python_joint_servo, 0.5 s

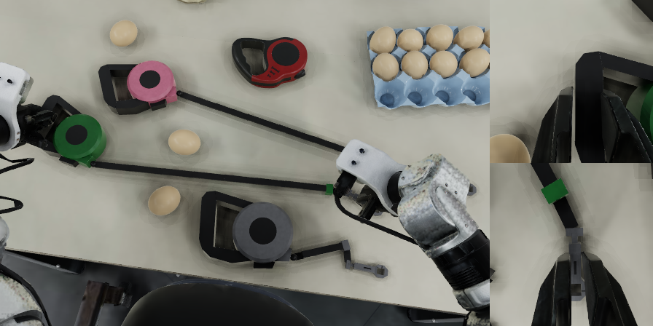R joints -58 -52 46 -1 13 64 60, 301 -156 15, 13 27 -95, 89 -46 -1, 9. L joints -72 66 -99 70 -94 11 -45, 368 357 22, 64 -16 -75, -24 -97 1, 19. Camera 92 -5 685, 34 5 -94, 15 -99 0
right.servo_j([-1.017, -0.910, 0.799, -0.025, 0.227, 1.110, 1.045])
right.gripper.move(0.009)
left.servo_j([-1.262, 1.153, -1.734, 1.218, -1.644, 0.185, -0.784])
left.gripper.move(0.019)

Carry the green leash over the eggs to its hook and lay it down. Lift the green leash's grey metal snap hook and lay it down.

right.servo_j([-1.203, -1.024, 0.842, -0.100, 0.246, 1.138, 1.241])
right.gripper.move(0.000)
left.servo_j([-1.558, 1.484, -1.745, 0.639, -1.596, 0.412, -0.507])
left.gripper.move(0.000)
